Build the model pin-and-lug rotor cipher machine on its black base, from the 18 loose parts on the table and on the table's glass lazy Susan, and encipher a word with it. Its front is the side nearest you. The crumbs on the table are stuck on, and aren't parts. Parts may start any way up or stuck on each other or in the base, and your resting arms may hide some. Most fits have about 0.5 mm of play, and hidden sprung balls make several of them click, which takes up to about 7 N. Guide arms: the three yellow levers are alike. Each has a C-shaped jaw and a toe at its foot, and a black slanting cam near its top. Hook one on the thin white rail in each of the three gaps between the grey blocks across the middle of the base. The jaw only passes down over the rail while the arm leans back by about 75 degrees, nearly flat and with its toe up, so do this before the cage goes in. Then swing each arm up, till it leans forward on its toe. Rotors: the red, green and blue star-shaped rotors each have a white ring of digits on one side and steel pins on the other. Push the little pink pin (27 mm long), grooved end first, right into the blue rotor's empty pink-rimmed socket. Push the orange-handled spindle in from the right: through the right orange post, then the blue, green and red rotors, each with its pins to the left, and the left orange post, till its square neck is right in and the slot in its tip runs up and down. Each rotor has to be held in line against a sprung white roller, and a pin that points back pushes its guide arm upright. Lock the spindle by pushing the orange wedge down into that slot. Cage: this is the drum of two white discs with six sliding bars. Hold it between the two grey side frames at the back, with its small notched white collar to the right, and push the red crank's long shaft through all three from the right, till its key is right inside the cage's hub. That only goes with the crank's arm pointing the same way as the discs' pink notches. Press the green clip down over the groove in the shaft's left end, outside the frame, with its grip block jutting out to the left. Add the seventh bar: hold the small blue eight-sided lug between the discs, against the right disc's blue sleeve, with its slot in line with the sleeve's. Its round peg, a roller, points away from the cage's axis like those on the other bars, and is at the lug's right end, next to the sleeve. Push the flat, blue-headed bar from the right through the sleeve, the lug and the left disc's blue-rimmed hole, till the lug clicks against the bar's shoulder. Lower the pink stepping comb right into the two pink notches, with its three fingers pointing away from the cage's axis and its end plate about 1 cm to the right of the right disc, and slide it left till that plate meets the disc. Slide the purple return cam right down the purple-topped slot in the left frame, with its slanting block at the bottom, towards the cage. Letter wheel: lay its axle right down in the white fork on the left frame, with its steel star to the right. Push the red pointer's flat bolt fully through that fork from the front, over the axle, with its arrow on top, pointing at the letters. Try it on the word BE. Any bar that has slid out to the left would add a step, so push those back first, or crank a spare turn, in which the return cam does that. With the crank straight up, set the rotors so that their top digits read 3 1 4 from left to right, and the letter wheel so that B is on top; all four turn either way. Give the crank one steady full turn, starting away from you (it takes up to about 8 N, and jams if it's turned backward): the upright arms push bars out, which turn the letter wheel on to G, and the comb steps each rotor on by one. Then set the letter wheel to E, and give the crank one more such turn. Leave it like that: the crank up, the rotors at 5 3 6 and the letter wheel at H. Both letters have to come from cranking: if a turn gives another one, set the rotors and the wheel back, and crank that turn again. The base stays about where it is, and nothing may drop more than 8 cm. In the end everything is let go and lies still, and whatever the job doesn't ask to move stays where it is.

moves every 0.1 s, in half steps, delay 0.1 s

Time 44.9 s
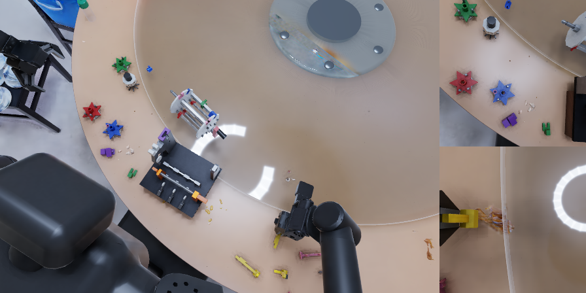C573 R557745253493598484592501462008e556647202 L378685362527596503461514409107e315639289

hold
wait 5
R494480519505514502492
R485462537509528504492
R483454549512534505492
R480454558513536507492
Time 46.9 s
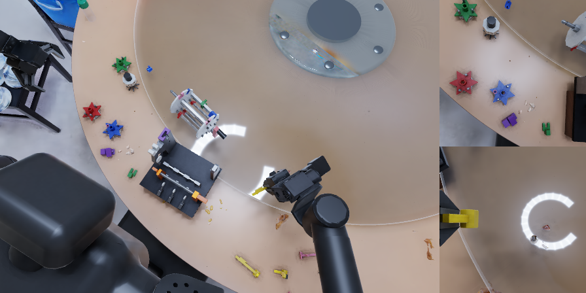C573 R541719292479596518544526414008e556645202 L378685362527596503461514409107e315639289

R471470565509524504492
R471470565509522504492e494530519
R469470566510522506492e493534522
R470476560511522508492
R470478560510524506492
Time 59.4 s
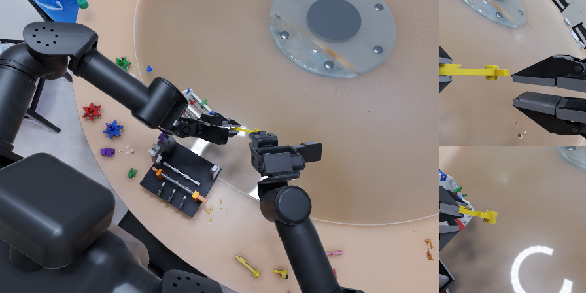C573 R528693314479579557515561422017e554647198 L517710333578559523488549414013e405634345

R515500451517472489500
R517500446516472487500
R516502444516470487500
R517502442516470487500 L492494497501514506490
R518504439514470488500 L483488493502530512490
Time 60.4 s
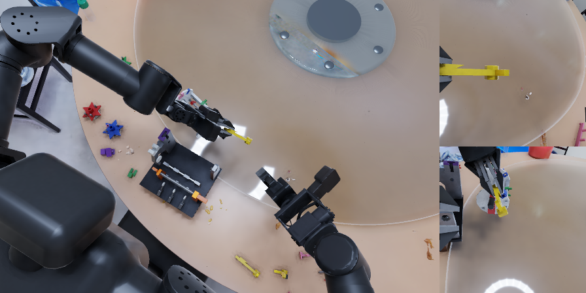C573 R534692288460565565560572465017e551611182 L510707330571570495451545425013e400623346

R513506439515470490500 L466498495503534514490
R513506442515470490500 L463502494501534515490
R513506443517472489500 L462504497501532515490
R510508445518470491500 L461506495502532512490
R508510446518470491500 L461506493502534512490
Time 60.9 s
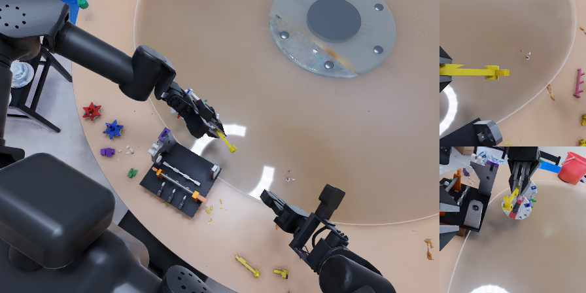C573 R536693273448559561573568496017e547603179 L501708327557579476425538446013e398618346

R510510450517472489500 L458508493501534515490
R508510451515472490500 L458508493501534515490
R507508456516470492500 L459510490501534515490
R504510460518470491500 L460512492503534514490
R502512465517472489500 L460512492503534514490
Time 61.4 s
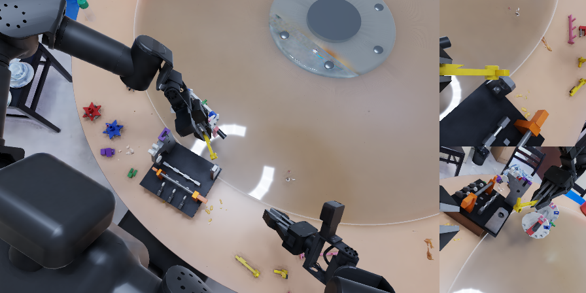C573 R538695261436555554576557531017e546603178 L489710324534586461406526477013e399617346

R500512466518472491500 L460514492501534515490
R496512471518470491500 L461516491501534515490
R493516470516472492500 L461518491501536515490
R495510482509484495500 L463518490501536515490
R499506494 L466520491501534515490
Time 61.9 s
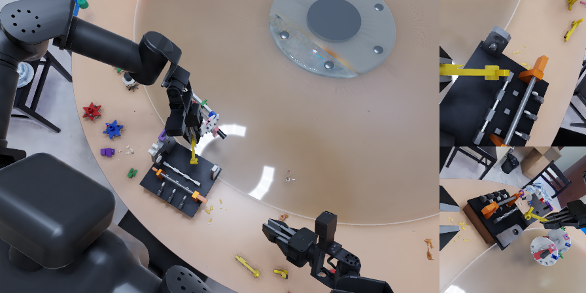C573 R537698255430554547571547553017e547606177 L479713321508589456401513509013e405620345

L466520491501534515490
L466520491501534515490
L471522492501534515490
L474522493499536516490
L474528493501534515490
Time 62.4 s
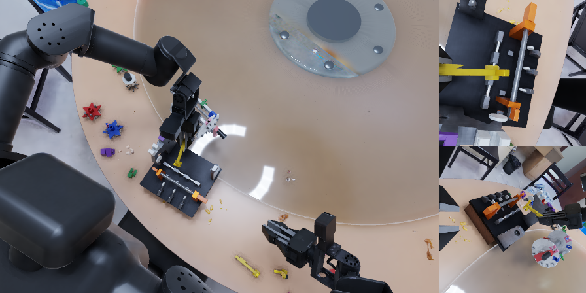C573 R537698255430554546571547553017e547606177 L472717320484589457407501537013e413625343

L478532493502530512490e526550489
L486522494500518509490e509544495
L498520492
L501522497
L498522496
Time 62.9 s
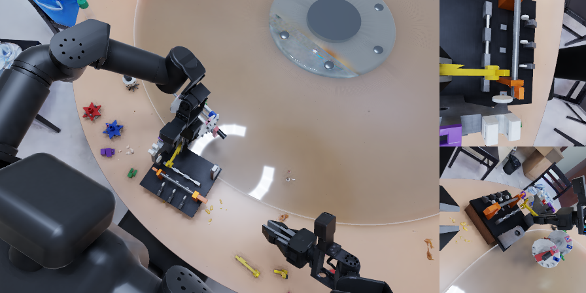C573 R537698255429554546571547553017e547606177 L469724319473588461413495549013e417634341

L498518496
L499516498e489526501
L499514498e488528502
L500512496
L499510498
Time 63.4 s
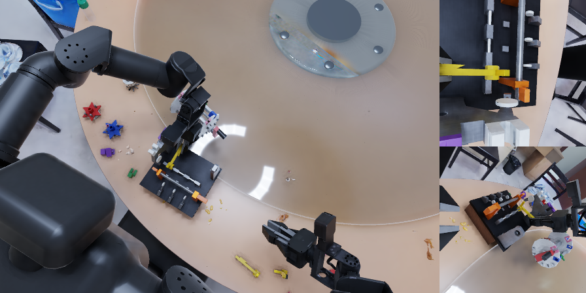C573 R537698255429554546571547553017e547606177 L469728319473588461413495549013e417638340

L497512499
L499508498
L499504498e491514500
L499500498e490512503
L500500496
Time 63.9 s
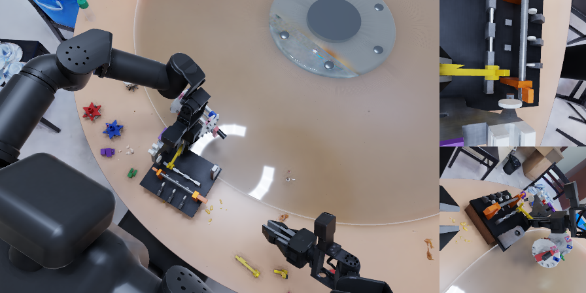C573 R537698255429554546571547553017e547606177 L469729319473588461413495549013e416640340

hold
hold
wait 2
L498504501
L499510503
L499508503
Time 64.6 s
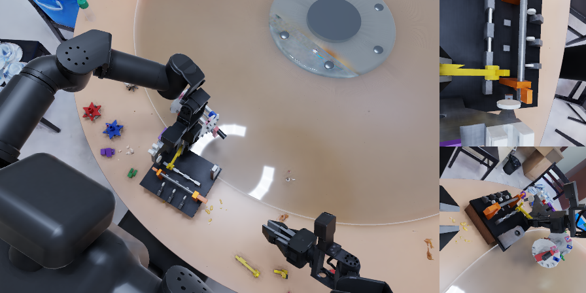C573 R537698255429554546571547553017e547606177 L469730319473588461413495549013e416641340

hold
hold
hold
L500504500
L500508500
L500510500
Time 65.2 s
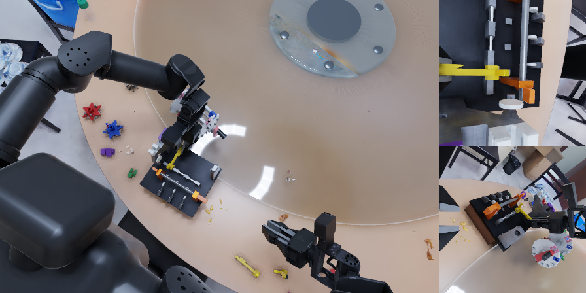C573 R537698255429554546571547553017e547606177 L469731319473588461413495549013e416642340

L500512500
L500512500
L500512500e494520497
L500510500e492522497
L500510500
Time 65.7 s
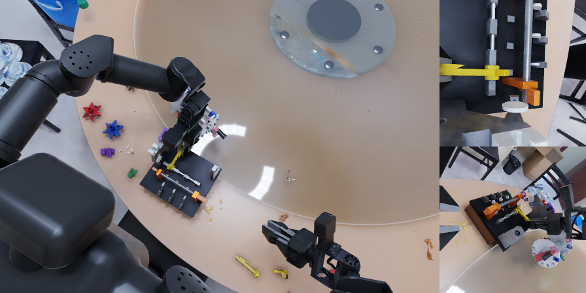C573 R537698255429554546571547553017e547606177 L469733319473588461413495550013e416645339

L501506502
hold
hold
hold
L499492498516500492490
L498484496529500483490
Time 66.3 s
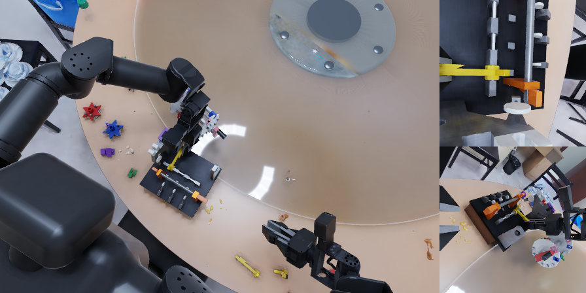C573 R537698255429554546571547553017e547606177 L469734319477592468413495549014e412642341

L495474491532502479490
L494472488533502481490
L493472486533502481490
L492474484533502481490
L491476482533502481490
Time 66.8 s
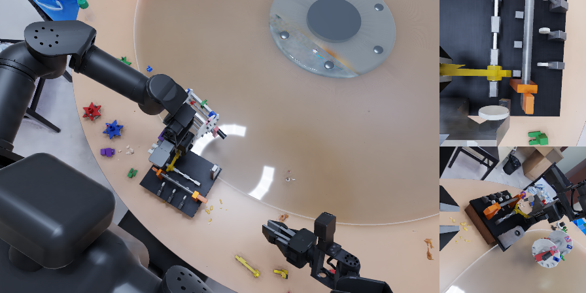C573 R537698255429554546571547553017e547606177 L468729317492600495412495547013e404633345

L491478482532502479490
L490480480532502479490
L489480479531502482490
L488482477531502482490
L486482473533502481490
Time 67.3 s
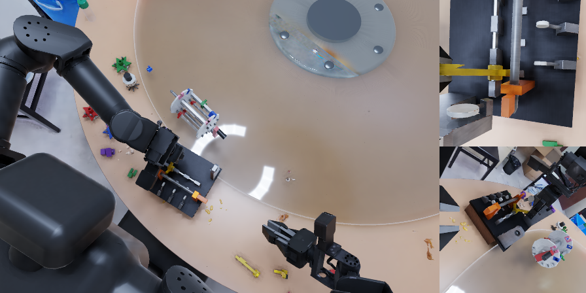C573 R537698255429554546571547553017e547606177 L466724314510596526411497546014e401630346

L484486470519502488504
L483490468
L483494468e514496497
L487496471499502503490e514496497
L488498472
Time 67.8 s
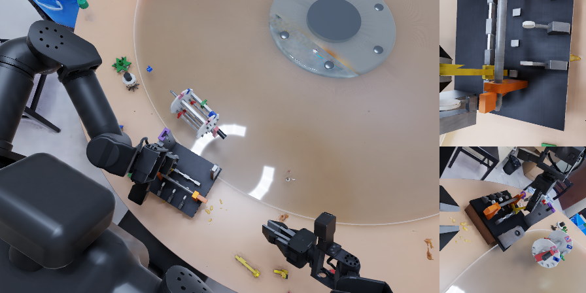C573 R537698255429554546571547553017e547606177 L463722309514593535411497545014e405631345

L491498478496504502504
L489500479
L488502481496502502490
L490502480
L489502479498502501504
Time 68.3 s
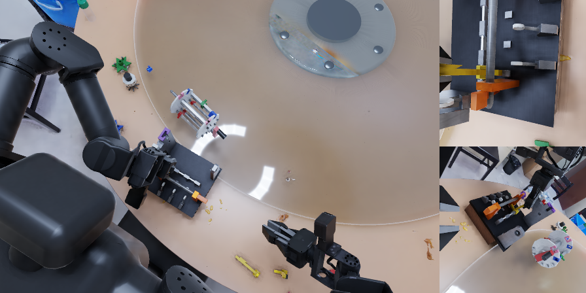C573 R537698255429554546571547553017e547606177 L462721307514593534411497545014e406631345

L488502477
L490502480
L494502488499504503490
L495502491
L496502493498502501504e496506500
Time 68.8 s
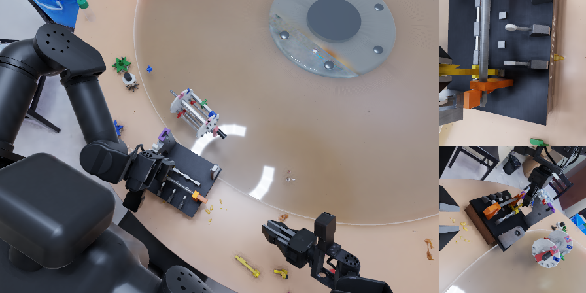C573 R537698255429554546571547553017e547606177 L461721305515593534411497546014e407632344

L496502493e494508501
L496502493
L496502493
L497502495
L497502495
L497502495
L497502495
L497502495
L497502495
L497502495
L498502496498500501514
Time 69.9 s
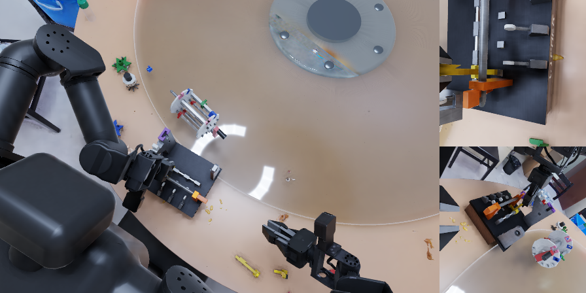C573 R537698255429554546571547553017e547606177 L460721305514593533411497546015e407632344

L499500498500500500509
L501500502500500500506
hold
hold
L500498504
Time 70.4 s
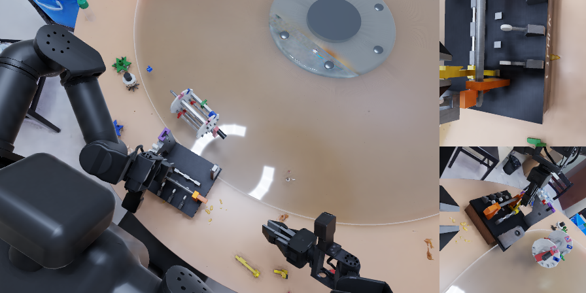C573 R537698255429554546571547553017e547606177 L460722304514593533412497547022e407632344

L500498504
hold
hold
hold
R513508473504494491517 L498488496
R524516447507488483517 L496478493
